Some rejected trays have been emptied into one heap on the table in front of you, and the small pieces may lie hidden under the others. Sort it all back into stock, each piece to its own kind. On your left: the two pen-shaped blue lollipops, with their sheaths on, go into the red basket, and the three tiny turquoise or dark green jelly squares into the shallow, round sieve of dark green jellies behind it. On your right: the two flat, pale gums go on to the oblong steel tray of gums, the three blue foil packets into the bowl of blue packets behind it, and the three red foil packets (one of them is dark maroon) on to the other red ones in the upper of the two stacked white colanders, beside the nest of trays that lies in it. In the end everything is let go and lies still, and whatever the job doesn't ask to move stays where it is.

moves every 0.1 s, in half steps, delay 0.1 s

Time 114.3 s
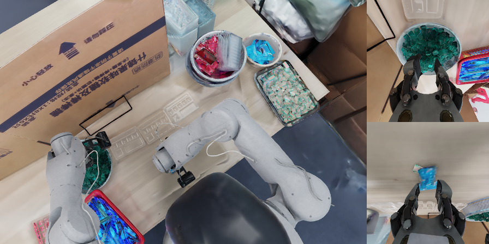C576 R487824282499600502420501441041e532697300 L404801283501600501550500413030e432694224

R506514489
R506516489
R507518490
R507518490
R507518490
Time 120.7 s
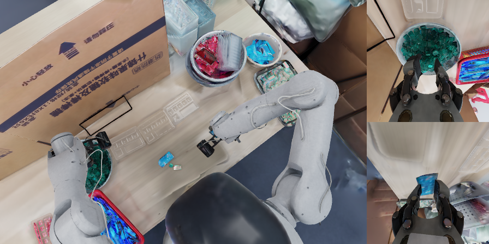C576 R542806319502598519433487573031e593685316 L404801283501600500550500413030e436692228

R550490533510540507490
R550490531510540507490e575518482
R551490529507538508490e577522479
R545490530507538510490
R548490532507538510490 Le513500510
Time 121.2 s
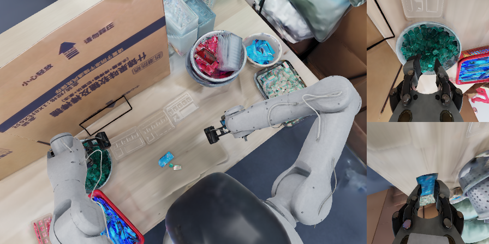C576 R554803328503596526463477590031e610688311 L404801282501600500550500413030e436692228

R550490531507538510490 Le514500511
R548490532509540512490
R547490531509538512490
R547492531509538512490
R545492530507538513490e569562442
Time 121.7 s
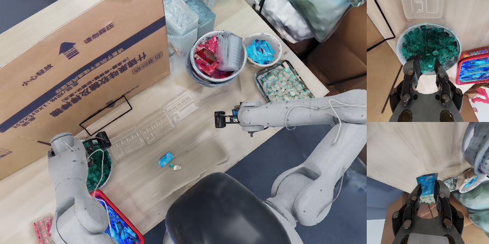C576 R565800337504594533497467594031e626695302 L404801282501600500550500413030e437691229

R544492531509538515490e566574437
R540492533508540516490
R548502527505540514490
R545504530507538513490
R539500535509538515490e522544459 L524502501e516486512
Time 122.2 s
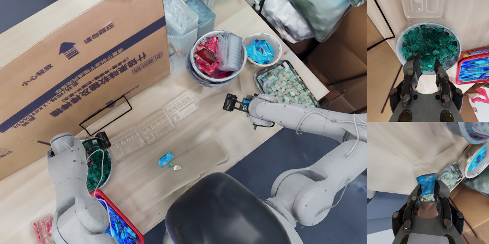C576 R575797346504592540533461586031e638708289 L404801282501600500550500413030e438690230

R535496537508536516490e517540465 L548504499e522472514
R528494542508536519490 L562504495497516500500
R530496543509536517490 L565504494498528499500
R527496544508536516490 L571504496498532499500
R524496544508534516490 L571504496500532500500
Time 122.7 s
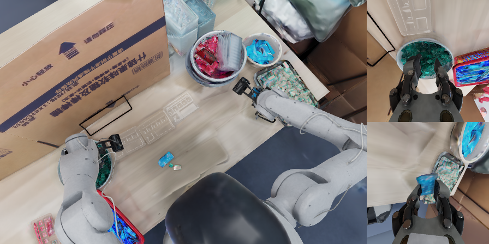C576 R583796357504589545564463567031e640715283 L418802282501600500536500407030e443684232

R522498547509534517490 L571504496500532500500
R520500546508534519490 L572504495498532499500
R518500549509534517490 L571504496498532499500
R515498549511534519490e491492518 L571506496500532500500
R513498553508532519490e487488523 L571506496500532500500
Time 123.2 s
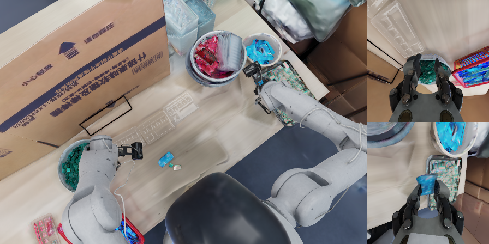C576 R587795369504585552587472540031e639717285 L436804281501600500508500400030e449679235

R514500554505532516490 L572508495498532499500e509494505
R511498561505526514490 L570508498500532500500e504498501
R504494566503518512490 L572510498501530498500
R501494571501510508490 L571512496498532499500
R497498573 L571510496498532499500
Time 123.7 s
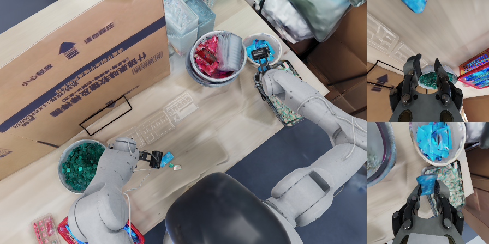C576 R590795385505585553596481522031e633721291 L453806280501600499478500402030e453678237

R496500575 L570512498500532500496e504510505
R494500574 L571514496500532500500e498516503
R495502572 L574518496500530497500
R494502571 L570520494498532499500
R494508571 L570524494500534497500e508528509
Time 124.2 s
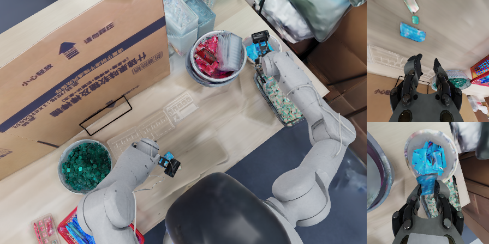C576 R590796403505584554596481522031e620731298 L470810280500600500451500413027e457681239

R494514566 L565526494500532497500e498536506
R492510540 L542518494500516497500
R493520525 L533518500500514500500
R497532523 L530522500500520500500
R498534519 L532522497500518500500e490536500
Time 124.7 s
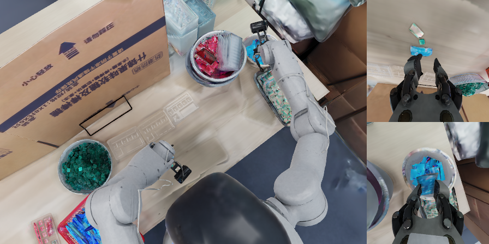C576 R590800415504584554596482521031e607734305 L482815279501600499434500425027e459686241

R496528512 L520520497500510500500e478540496
R496524505 L523518500
R497524500 L513516500500502500500
R499520502 L510514500
R500514500 L508510499e488522496
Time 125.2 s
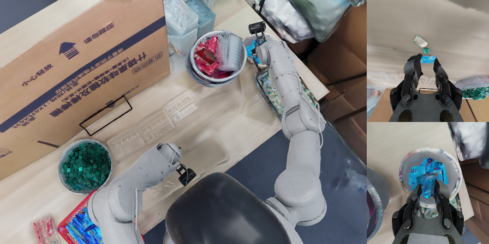C576 R590806417504584554596482521031e601734307 L486819279501600500430500429027e458692241

R500512500 L503510500e482524494
R500514500 L506512502
R498516499 L504512501
R500514497 L504510501
R500508497 L503506500
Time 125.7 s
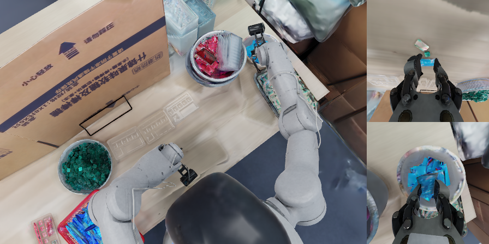C576 R590809417504584554596482521031e599735307 L487821279501600500430500429027e457696241

Le494510498
hold
hold
hold
hold
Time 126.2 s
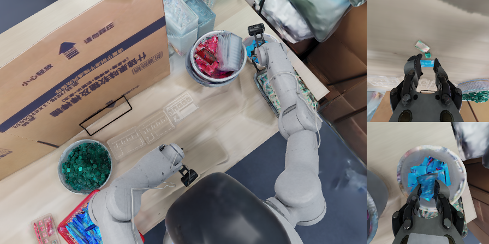C576 R589809417504584553596482521031e599735307 L487822279500600500430500429027e456698241

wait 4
L500506503500488500500
L500512503500476500500
L503514500498472499500
L503514500498470499500
L503514500500482497500
L504514498
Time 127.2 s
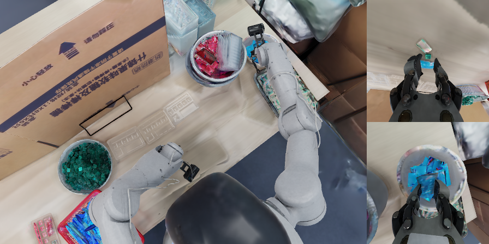C576 R589809417504584553596482521031e599735307 L487825279501600499446500416027e455702240

L503514500
L500512500
L503510500
L503510500
L504510498
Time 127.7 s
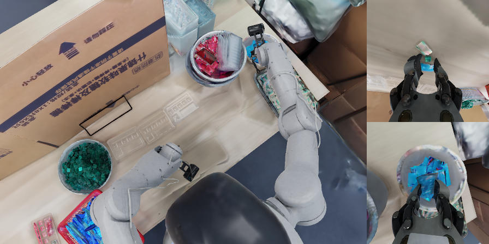C576 R589809417504584553596482521031e599735307 L487828279501600500447500415027e455704240

L504508498
L504508498
L503506500
L503504500
L500500500
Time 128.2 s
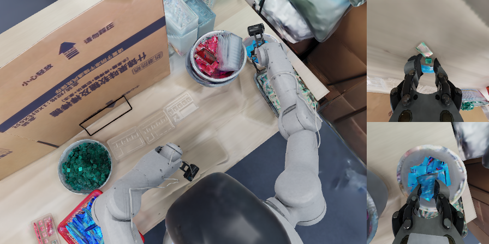C576 R589809417504584553596482521031e599735307 L487829280501600500447500415026e455705240

hold
L500498500
hold
R500500500500500500516 L500502500
R500500500500500500516 L500504500
R500500500500500500512 L501504498500500500482
L502504497500500500482
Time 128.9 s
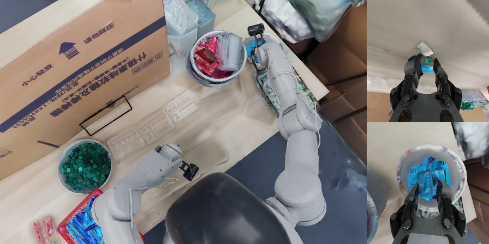C576 R589809417504584553596482521045e599735307 L487829280501600500447501415019e455705240

L501502496500500500490
L501502496500500500495
L501502496498500499495
L501502496498500499495
R500488500 L501488496
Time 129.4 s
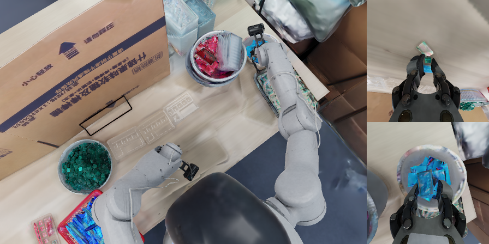C576 R589809417504584553596482521046e600734307 L487829280501600500447501415014e455704240

R500476500 L501474496
R503452500 L499450504500500500487
R506436499 L500434507
R506456502 L500454507
R504486501 L499482504
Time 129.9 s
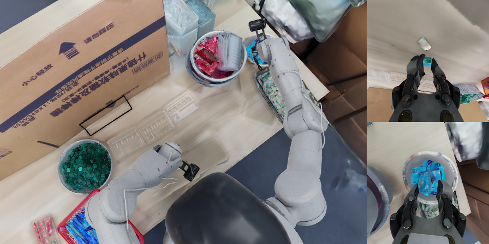C576 R589798417504584554596482521046e603733307 L487819280502600499447500415014e453699239

R504504495
R502504497
R504502498 L499498504
R504502498 L500498503
R504502498
hold
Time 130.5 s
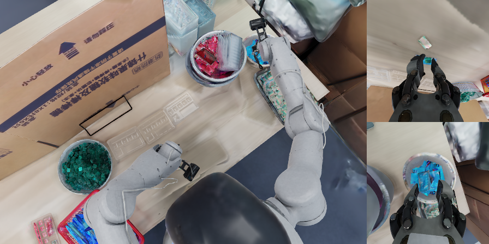C576 R589798417504584554596482521046e605733306 L487819279502600499447500415014e452697239

hold
hold
R498498476 L478490499500496500490
R499496452 L455482496500490500490
R503498437 L435478496502482501490
R505498431 L432478493502478501490
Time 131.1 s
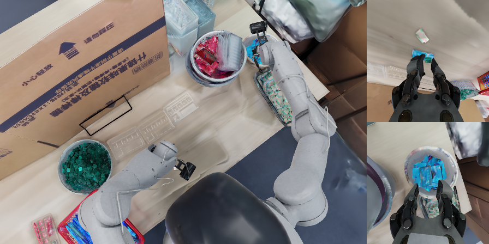C576 R589797409504584554597483520046e613733301 L480816279502600500453501412014e448694236

R503498427 L430478492499476502490
R503498427 L430478492500474500490
R504498430 L429478494500474500490
R504498430e549480462 L428480492499476502490e476472479
R502498428e546478463 L428482492499476502490e480474480
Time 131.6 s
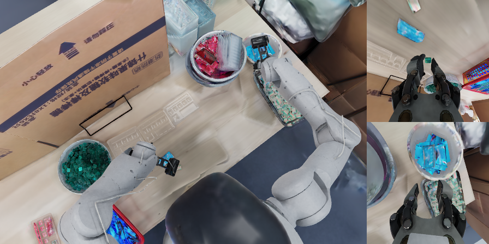C576 R589796391504584554596483520046e628728292 L463810277502600499474500403014e439689230

R502500426 L428482492502476501490
R500500427 L428484492502474501490
R499502426 L428484492499474502490
R493504427498494496500 L428486492499474502490
R489506426496492495500 L425488493502474501490
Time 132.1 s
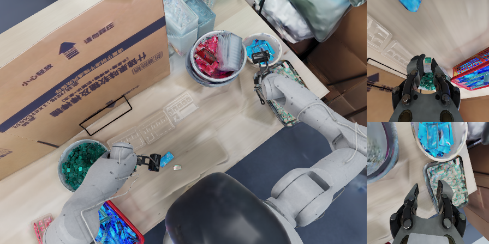C576 R588795373504584554596482521046e638722285 L445806275502600500497500400014e433685224

R485506428492488491500 L423492492500474500490
R480506427487482490500 L423492492499474502490
R476502433489478489495 L428494492500474503490
R470504434489478489495 L426498491500476500490
R466506436487478490500 L425498490500476500490
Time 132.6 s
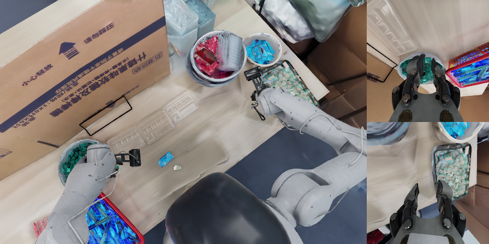C576 R582796355504589546590476537042e640718282 L427803274501600500519500402014e428685219

R462506441489478491500 L425502490499474502490e492506491
R459506446490478490500 L429504488499474502490e495510496
R457510444489476489500 L426506488499474502490
R451504449489476491500 L433514489500476500490
R445498460492478494500 L439524491500478500490
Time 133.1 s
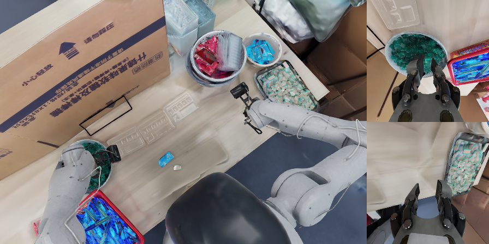C576 R572800339503594535579476557042e636709290 L409804272501600501541501409014e426688217

R447498467493476492495 L457532490497488500490
R454508462493474487495 L469536491
R451514455490476490500 L486534495
R446514456490476493500 L494530495
R444514455490476493500 L498518496500502500516
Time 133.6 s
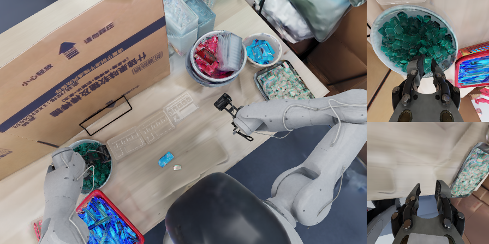C576 R558800329503596529566477572037e620693306 L402811271501600500546500411014e426695218

R444514455490476493500 L500508497500502500516e510496513
R446512456491476495500e441504531 L500504497500500500513e512492514
R444512457491478495500e445508526
R444514457488478496500 L498488499
R443514456490476497500 L502476501
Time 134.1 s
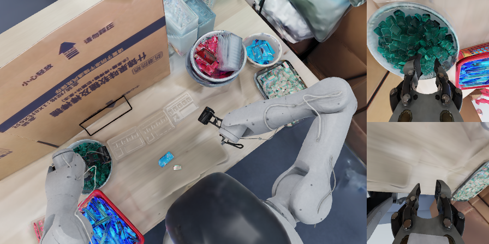C576 R544803318502598520549482585037e604692314 L402811271501600500546500411029e427694219

R444512457491478495495 L497452500
R444512455490478497495 L497434500
R444512457491478498500 L496454502
R446512456490478497500 L497484500
R444512457490476497500 L499502494e511492511
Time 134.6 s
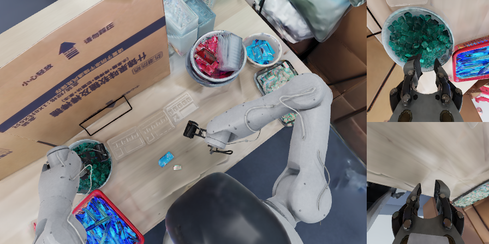C576 R530806307502599511531489594033e588693318 L402801271501600501545500411029e427687217

R443512459491476498500e448524505 L498502496e512492514
R444512457490478500500e452528503 L497500498
R444514455489480501500
R446512456490478500500
R444512455490478500500
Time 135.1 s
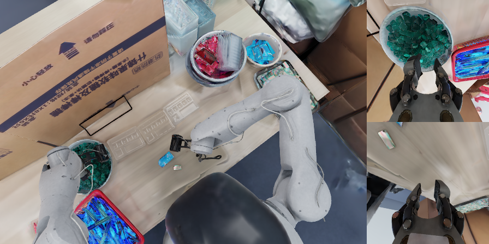C576 R517809296501600502511498599033e574698318 L402801271501600500546500411029e428686219

R443514456494478501500 Le512492514
R444514457500478500500 Le513492515
R446518456500476500500e441530485
R447520457500476500500e447534484
R469514471500486500500
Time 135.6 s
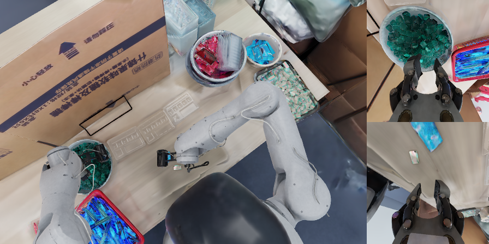C576 R503813285501600500492500600033e560703316 L402801271501600500546500411029e429685220

R475516476500492500500
R475520481500494500500
R476518479 Le513494513
R482518484 Le515494514
R485518486 L497500498
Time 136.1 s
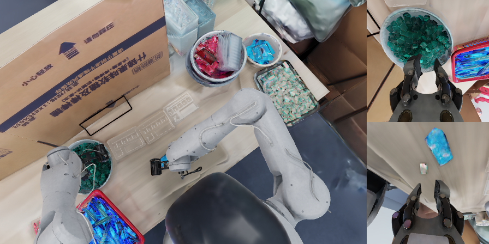C576 R497817280501600500487500599033e552707313 L402801271501600500546500411029e430684221

R490516490
R490512493
R492508497
R494508498
R494512498
